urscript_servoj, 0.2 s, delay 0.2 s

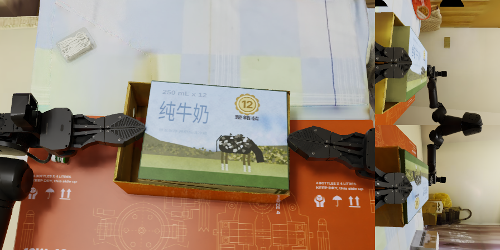R joints 16 -34 -8 -98 -37 -7 81, 358 -180 141, 19 98 -2, 98 -19 -2, 0. L joints -3 30 -5 -92 29 0 -82, 379 107 141, 5 -100 -2, -100 -5 3, 0. Camera 160 -2 845, 31 2 -95, 1 -100 -2
servoj([0.2758, -0.5993, -0.1322, -1.7100, -0.6424, -0.1214, 1.4060]) # right
rq_move(255) # right
servoj([-0.0571, 0.5280, -0.0881, -1.5999, 0.5105, -0.0036, -1.4234]) # left
rq_move(255) # left

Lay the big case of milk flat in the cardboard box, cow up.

servoj([0.2619, -0.5970, -0.1246, -1.7212, -0.6619, -0.1305, 1.4149]) # right
servoj([-0.0659, 0.5200, -0.0968, -1.6163, 0.5283, -0.0121, -1.4285]) # left
